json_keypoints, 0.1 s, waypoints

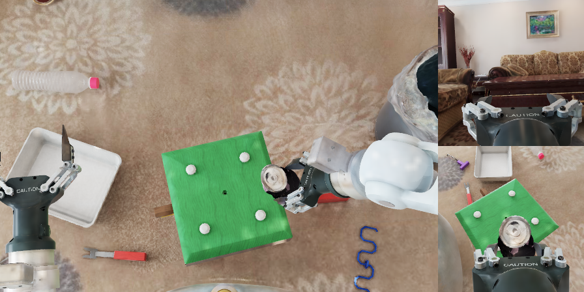R 361 -100 331, 16 42 -89, 94 -33 2, 68. L 379 317 538, 99 13 11, 13 -99 -1, 101. Camera 106 14 1238, 34 1 -94, 4 -100 0
{"right": {"points": [341.7, -150.8, 437.8, 319.4, -85.6, 330.1, 402.9, -114.5, 331.6]}, "left": {"points": [260.9, 301.3, 525.3, 387.1, 256.9, 537.8, 371.2, 376.8, 538.7]}}

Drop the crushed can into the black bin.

{"right": {"points": [384.5, -250.4, 439.2, 403.1, -190.4, 334.1, 442.1, -218.7, 335.9]}}
